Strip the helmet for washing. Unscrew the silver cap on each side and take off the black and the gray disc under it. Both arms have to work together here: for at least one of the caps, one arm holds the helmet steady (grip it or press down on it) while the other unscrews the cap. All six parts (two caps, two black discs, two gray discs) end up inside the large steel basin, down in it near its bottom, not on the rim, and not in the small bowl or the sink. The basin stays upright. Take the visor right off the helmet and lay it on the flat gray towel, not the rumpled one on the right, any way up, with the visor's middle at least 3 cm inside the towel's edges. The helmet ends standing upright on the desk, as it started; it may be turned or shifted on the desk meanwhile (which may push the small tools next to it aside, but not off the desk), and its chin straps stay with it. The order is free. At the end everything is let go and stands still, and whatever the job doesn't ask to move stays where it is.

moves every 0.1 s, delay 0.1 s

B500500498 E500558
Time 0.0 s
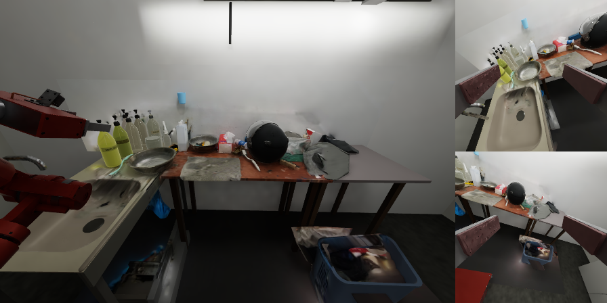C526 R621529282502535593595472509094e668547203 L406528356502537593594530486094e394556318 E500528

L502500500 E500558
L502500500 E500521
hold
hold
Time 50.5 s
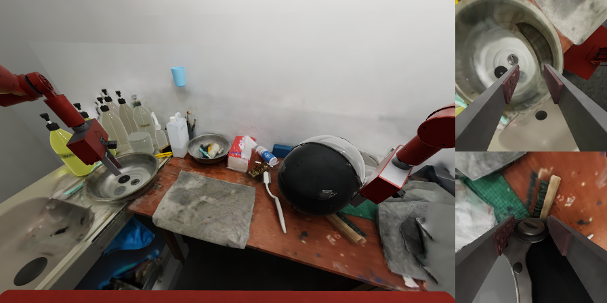C537 R603605323503599515418511443047e610482264 L401602353517599503545495411035e407497293 E500538

R472499483500529499490
R470499486500529500490
R469500489500529500490
R468500491500530500490
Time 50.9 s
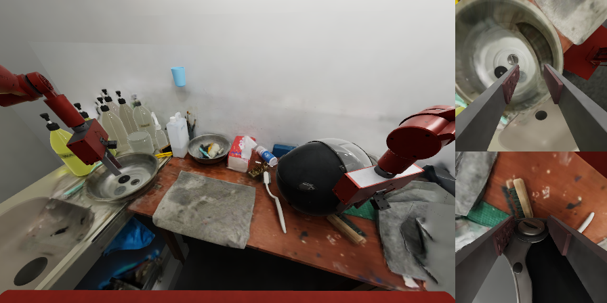C537 R590605316509599513402511484047e588480260 L401602353517599503545495411035e407497293 E500538

R467500496501530500490
R466500500501529499490
R466500504500530499490
R467501506500531500490e494509518
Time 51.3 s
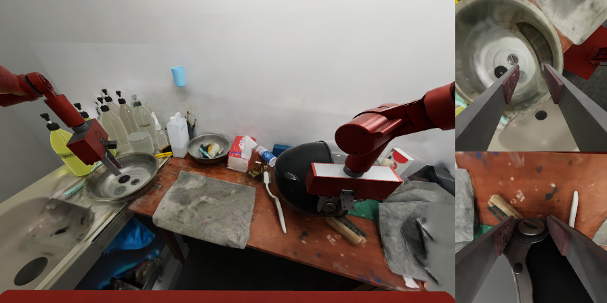C537 R575605316515599508404512527047e570484260 L401602353517599503545495411035e407497293 E500538

R468501510500530500490
R469500513500529500490
R471501517500529500490
R473502521500529500490e503519536
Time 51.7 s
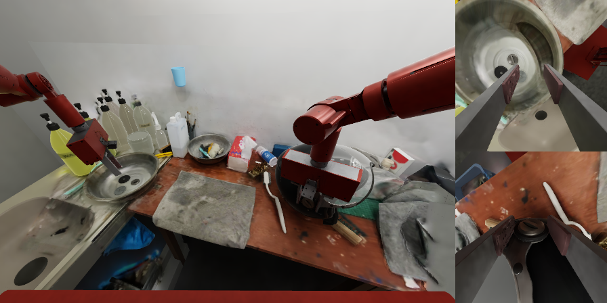C537 R561605321517599501427512567047e568489269 L401602353517599503545495411035e407497293 E500538

R478503520500525500490
R483502518499521500490
R488502515499517500490
R492502512500513500490
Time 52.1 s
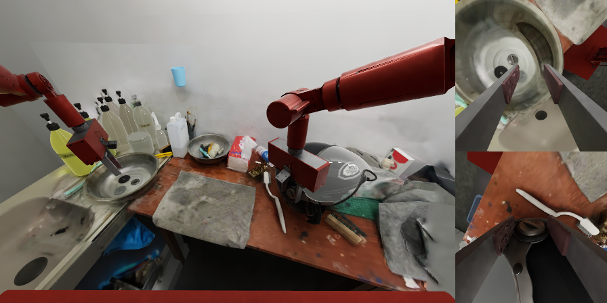C537 R552606329516599495455512588047e568496281 L401602353517599503545495411035e407497293 E500538

R495501508500509500490e508509514
R497500505500506500490e511506512
R498500502500504500490
hold
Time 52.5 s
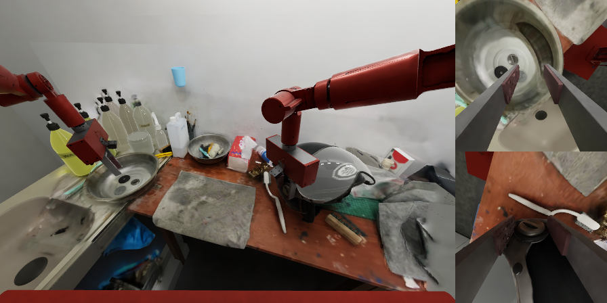C537 R550606333515599493465512593047e570500287 L401602353517599503545495411035e407497293 E500538

hold
hold
R501500499500501499516 L500500500500500500517
R501500500500501500516 L500500500500500500517
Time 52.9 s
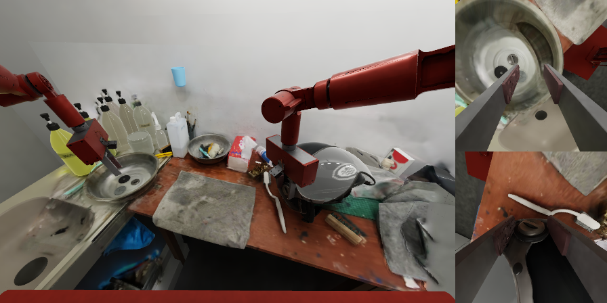C537 R550606332515599493466512593051e570500287 L401602353517599503545495411041e407497293 E500538

R500500500500499500507
hold
hold
hold
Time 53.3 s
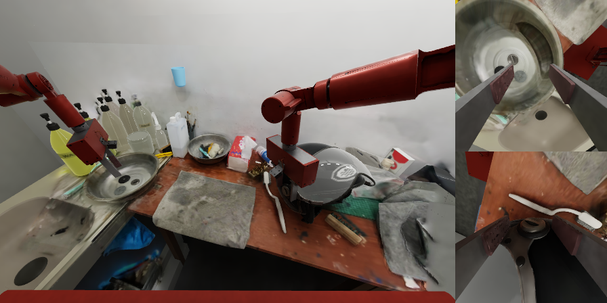C537 R550606332516598493466512593062e571499287 L401602353517599503545495411052e407497293 E500538

R495491500501500502500
R491482499502500504500
R490468502503497506511
R491457504504495507511e525484489
R499450510506488506513e531483489 L511499499501501496500
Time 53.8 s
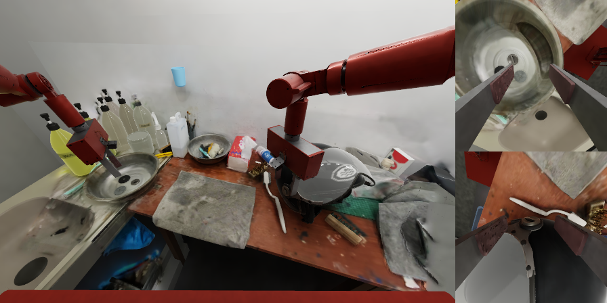C537 R547596333510599497464506593071e574495283 L401602353517599503545495411052e407497293 E500538

R506446515507481505510 L521498499501502492500
R516448519508479505514 L535497499502503487500
R523453522509478505511 L546497498503504484500
R524468520507469501500 L554496498504505481500
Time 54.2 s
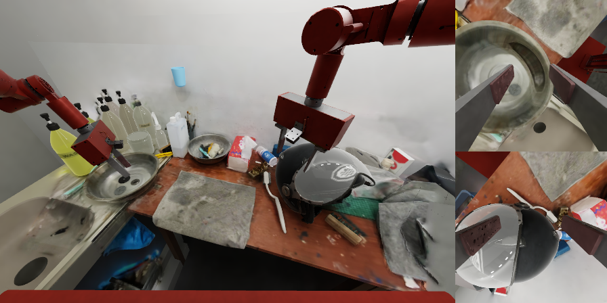C537 R552574340500600509439493579092e588489278 L413601352531595504541491409052e403496292 E500538

R524480518506460497500 L559495497504506479500
R527489518506458496500 L560494497504505478500
R529493518506458495500 L560495497504505478500
R532495519507458495500e530504501 L560496496504506477500e482516512
